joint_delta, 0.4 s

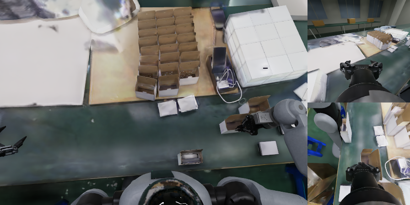R joints -127 14 86 114 11 -7 -85, 261 -388 113, -1 34 -94, 100 3 0, 2. L joints 135 -40 -114 -92 -40 24 76, 306 584 257, 73 -40 -56, -48 -88 0, 102. Camera 96 24 1178, 30 -2 -95, -8 -100 0

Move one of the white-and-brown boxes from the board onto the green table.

R404486579325525670483498
